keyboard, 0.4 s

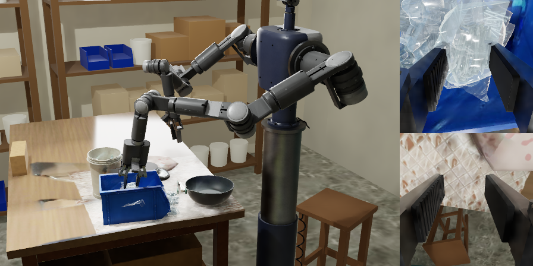R -103 754 1996, 13 99 6, -50 2 86, 38. L -254 787 1578, -19 97 15, -96 -15 -22, 35. Camera 908, 0 34 94, 100 0 0

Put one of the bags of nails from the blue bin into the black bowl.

R> z2 L> d3 r1 s1 x6
